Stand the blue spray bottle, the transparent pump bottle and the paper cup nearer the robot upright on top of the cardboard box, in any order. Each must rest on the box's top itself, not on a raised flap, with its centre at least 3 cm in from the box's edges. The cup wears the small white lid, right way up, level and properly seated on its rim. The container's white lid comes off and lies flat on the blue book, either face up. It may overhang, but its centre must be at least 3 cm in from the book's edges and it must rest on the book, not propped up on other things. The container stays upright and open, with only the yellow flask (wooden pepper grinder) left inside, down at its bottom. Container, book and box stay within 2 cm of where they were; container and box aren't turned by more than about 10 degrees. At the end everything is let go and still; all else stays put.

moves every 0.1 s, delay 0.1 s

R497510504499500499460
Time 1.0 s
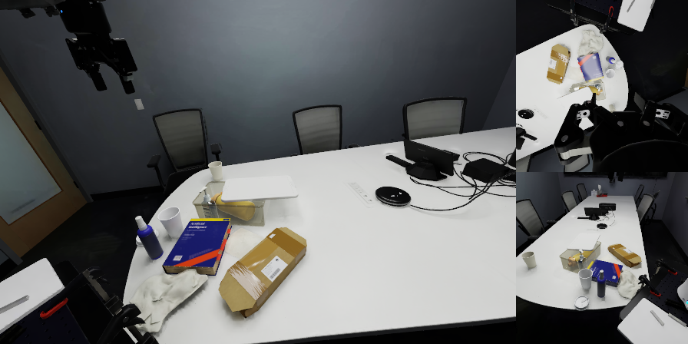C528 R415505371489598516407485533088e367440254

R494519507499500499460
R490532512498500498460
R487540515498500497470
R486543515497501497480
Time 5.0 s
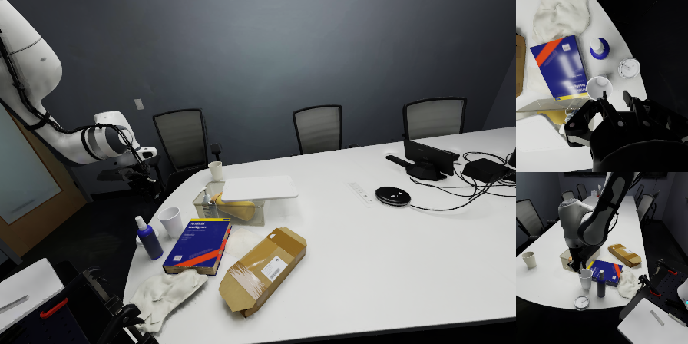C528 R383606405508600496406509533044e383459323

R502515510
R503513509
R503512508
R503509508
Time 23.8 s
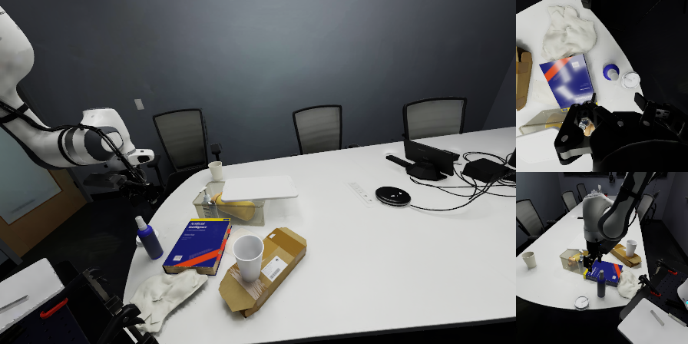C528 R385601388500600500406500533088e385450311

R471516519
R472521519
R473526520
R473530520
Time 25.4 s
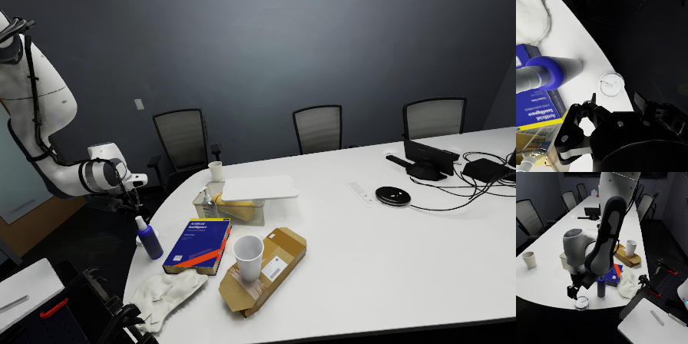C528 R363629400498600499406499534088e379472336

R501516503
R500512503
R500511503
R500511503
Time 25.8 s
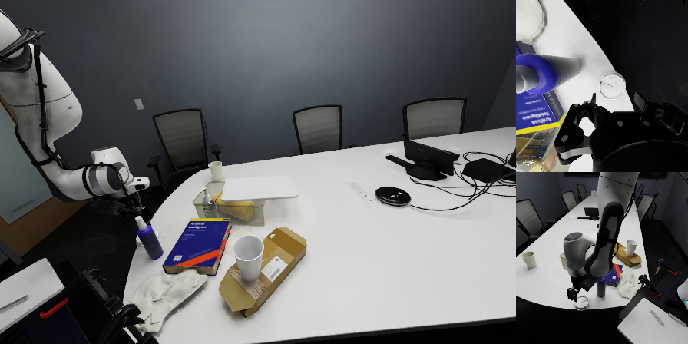C528 R363633400498600499406499534088e378474338

R501510502
R501511502
R501512501
R501510502
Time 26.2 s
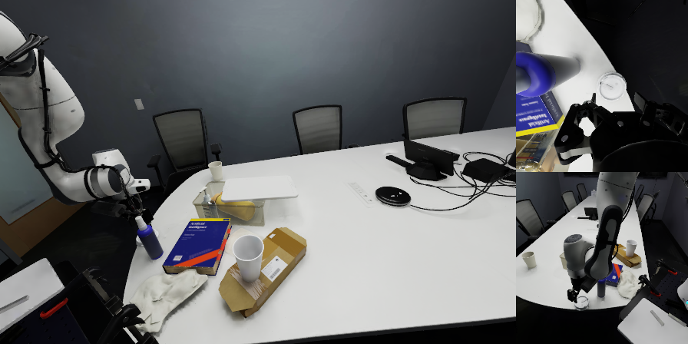C528 R363635400498600499406499534088e378476339

R501508502
R501506502
R501504502
R501503501
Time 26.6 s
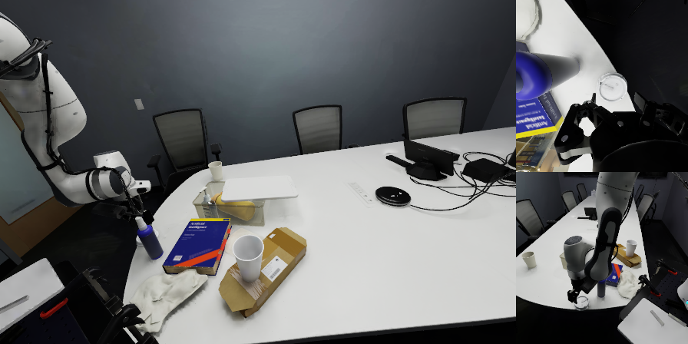C528 R363636401498600499406499534088e378477339

R500502501
hold
hold
hold
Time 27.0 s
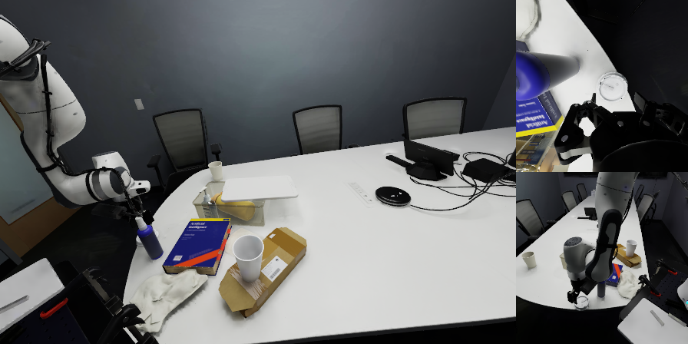C528 R363637401500600499406500534088e377477340

hold
hold
hold
hold
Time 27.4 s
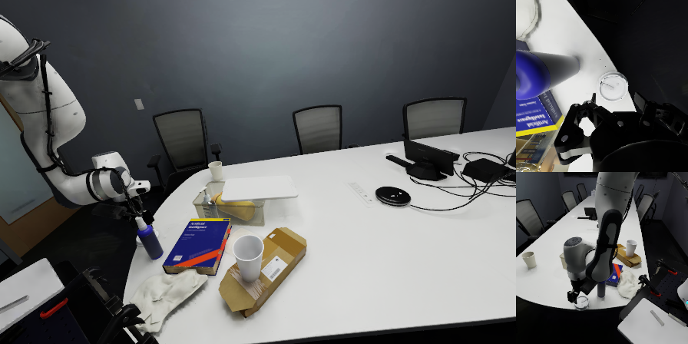C528 R363637401500600500406500534088e377478340

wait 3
R500508499
R500515499
R500515499
R499517500
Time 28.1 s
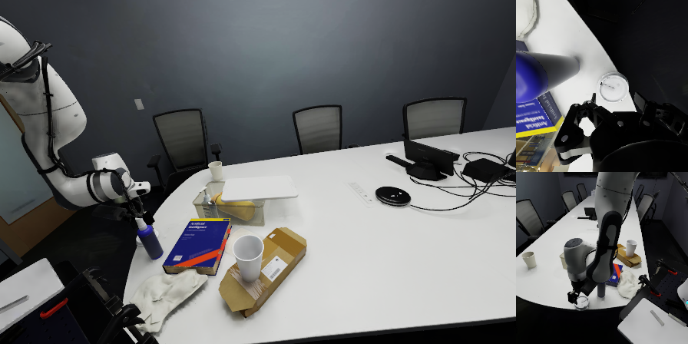C528 R363639400500600500406500534088e376479341

R499516501
R500512502
R500511502
R500510502
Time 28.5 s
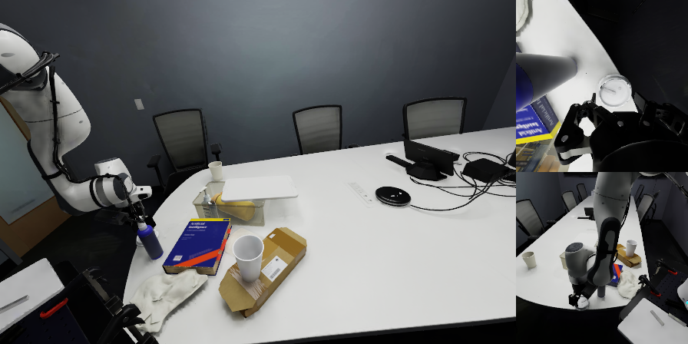C528 R363643400500600499406500534088e376482342

R500507502
R500507501
R499508501
R500509501
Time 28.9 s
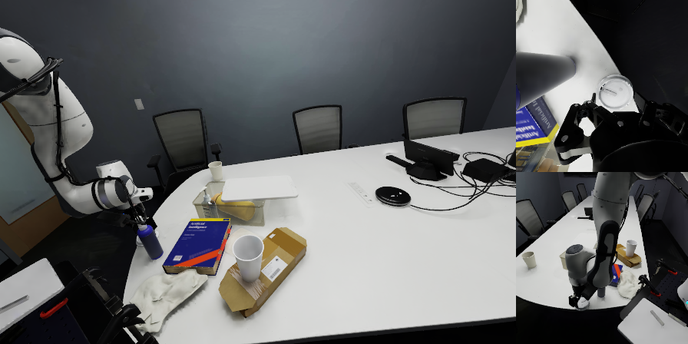C528 R363645400500600500406500534088e375484344

R499510501
R500508501
R500505501
R500502501
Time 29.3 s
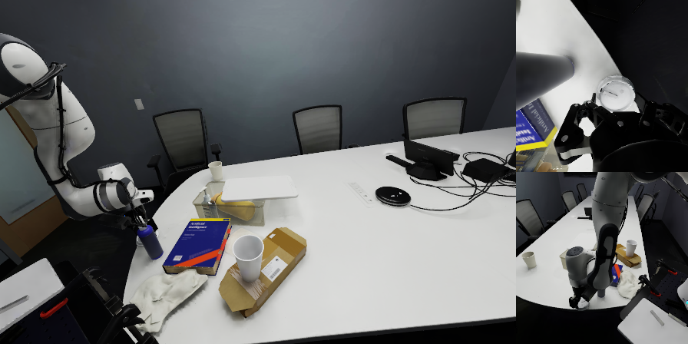C528 R363648400500600499406500534088e375486344

hold
hold
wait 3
R500500499500500500460
R500500499500500500460
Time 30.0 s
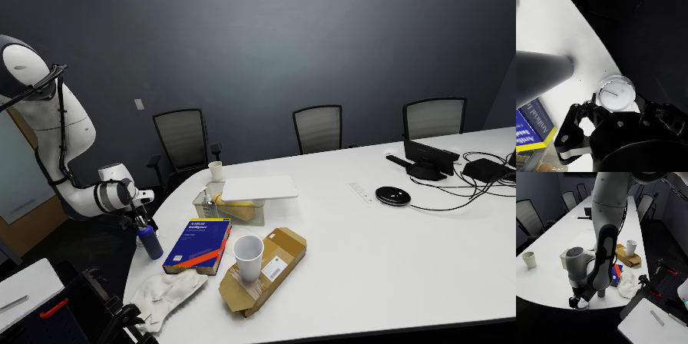C528 R363648401500600500406500534085e375487345

R500500499500500500460
R500500499500500500460
R500500499500500500460
R500500499500500500460
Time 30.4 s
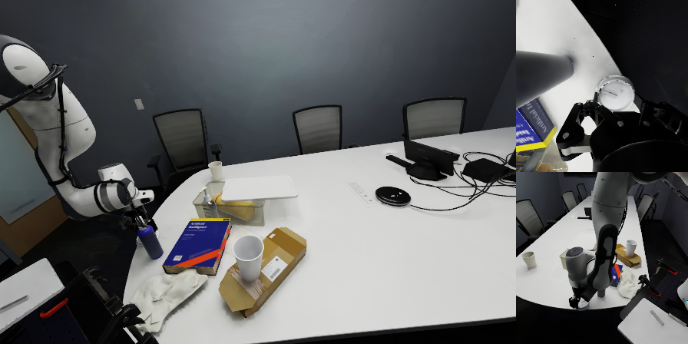C528 R363648401500600500406500534080e375486344

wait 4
R500489499
R500479499
R500458499
R500438497
R500421492
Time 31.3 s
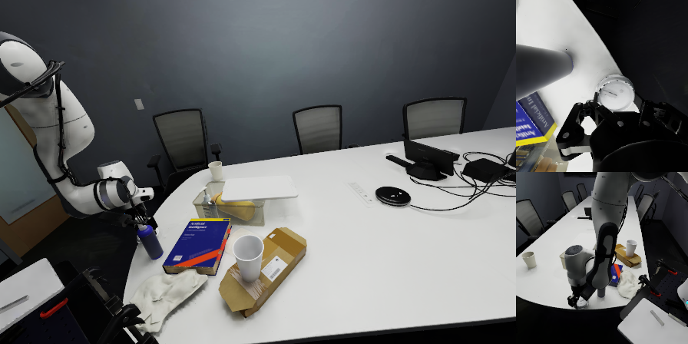C528 R363643404501600502406500534080e375482342

R501410487
R502429482497501501490
R505430479497500501490
R507430476496499502490
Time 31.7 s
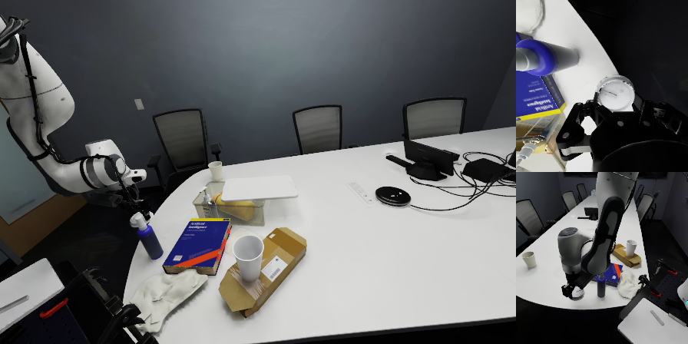C528 R363622406502600503406501535080e377468333

R516426474496499502490
R525420473497499502490
R541427467498499502490
R551436462498500502490
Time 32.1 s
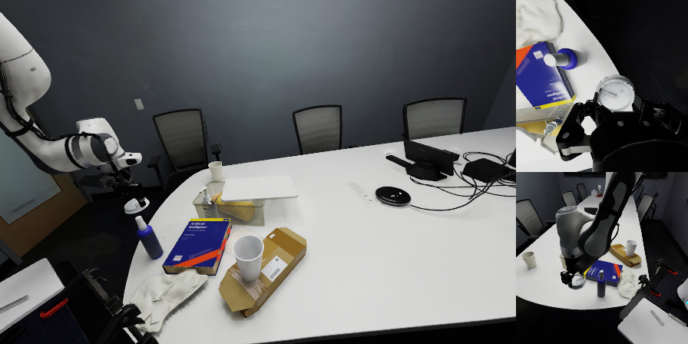C528 R368602405501600502407500537080e379457321

R554455459498500502490
R551471460498499502490
R546482462498499503490
R530489468497498503490
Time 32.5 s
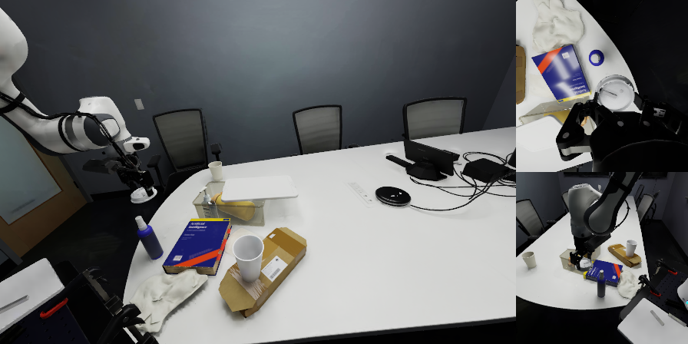C528 R385592398501600503408500539080e382449310

R530491471498499503490
R532492472498499502490
R539492471
R532492474
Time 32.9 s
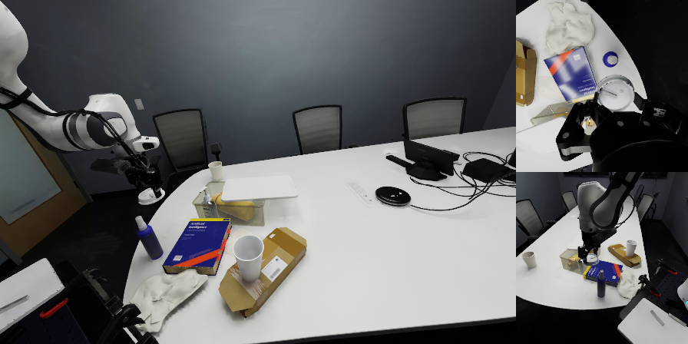C528 R395592393500600502408499540080e384448306

R533492474499499503490
R534492473499499503490
R539492472500499503490
R531492475
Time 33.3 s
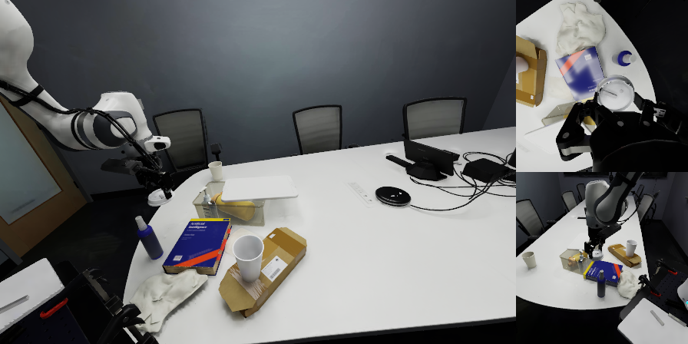C528 R407591389499600501409499541080e387447304

R531493475500499502490
R532493475500499502490
R537493474500500503490
R529493477
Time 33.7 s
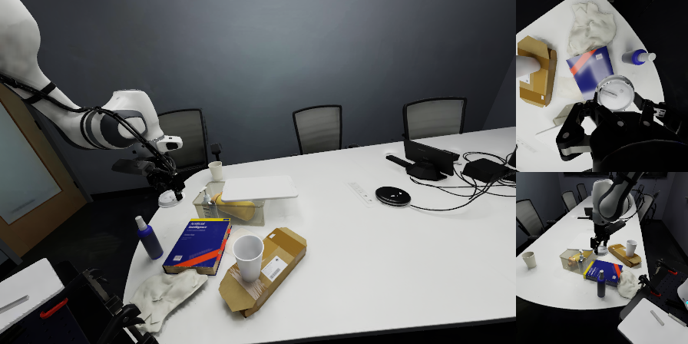C528 R418591385499600502410499543080e389447303

R531493477500499503490
R532492477500499503490
R537492477500499503490
R529492481500499503490
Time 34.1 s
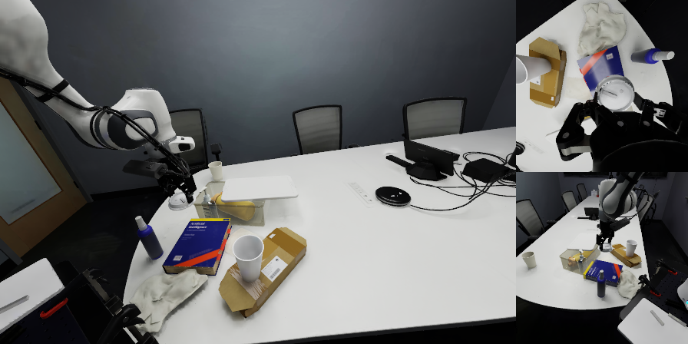C528 R429591380499600502410498544080e392447301

R531492482500499503490
R533492482500499504490
R538493481500499504490
R530494484500499504490
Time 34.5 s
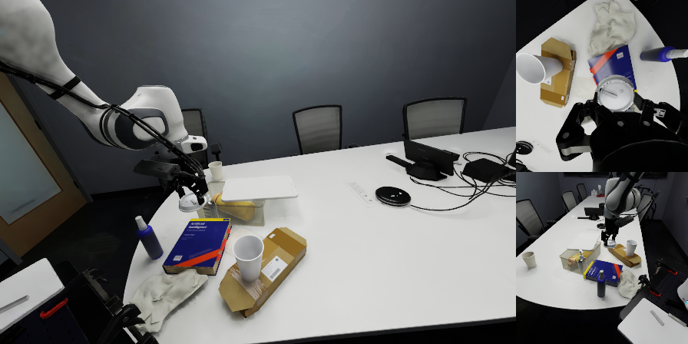C528 R440590375499600502411498546080e394447300

R532496484500499504490
R533498485500499504490
R538499484500499504490
R530500487500499504490
